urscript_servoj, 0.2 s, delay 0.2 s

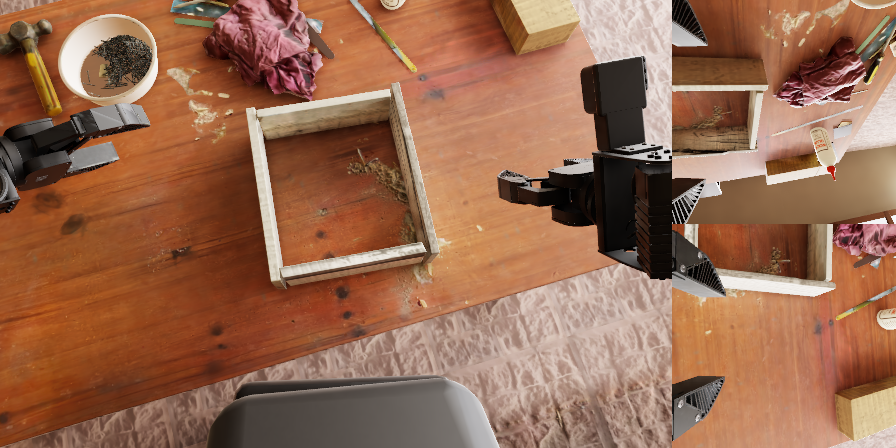R joints -62 -83 50 -135 -149 46 -69, 385 -245 249, 47 9 -88, 18 -98 0, 74. L joints -89 91 -91 -111 149 41 14, 445 259 248, 50 -64 -58, 7 -64 77, 108. Camera 150 -1 868, 27 2 -96, 0 -100 -2
servoj([-1.0742, -1.4549, 0.8751, -2.3564, -2.5981, 0.7959, -1.2061]) # right
rq_move(80) # right
servoj([-1.5510, 1.5967, -1.5956, -1.9441, 2.6083, 0.7154, 0.2386]) # left
rq_move(0) # left

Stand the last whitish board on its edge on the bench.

halt
